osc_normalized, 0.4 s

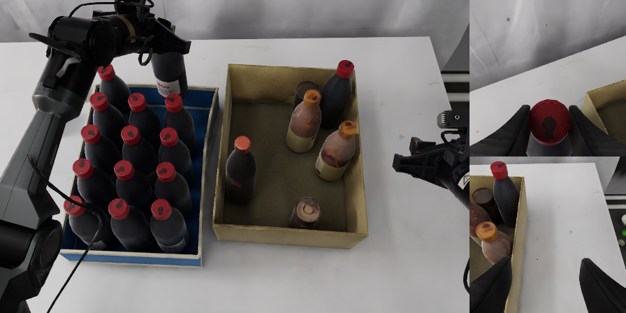R 298 -317 303, 76 -5 -64, -7 -100 0, 53. L 533 112 315, 71 -30 -63, -41 -91 -2, 30. Camera -3 0 865, 46 -2 -89, -2 -100 1

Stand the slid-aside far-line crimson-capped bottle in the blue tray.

[0.000, 0.000, 0.000, 0.000, 0.000, 0.000, -0.09, -0.018, 0.216, -0.271, 0.004, 0.020, 0.061, 1.00]
